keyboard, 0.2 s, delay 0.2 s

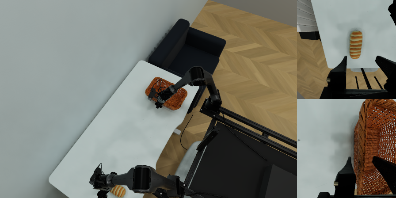R 94 1197 679, -1 94 35, 49 -30 82, 62. L -216 1149 93, 1 100 -1, 50 0 86, 86. Camera 1280, 0 86 50, 100 0 0

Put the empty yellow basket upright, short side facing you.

R> r10 s4
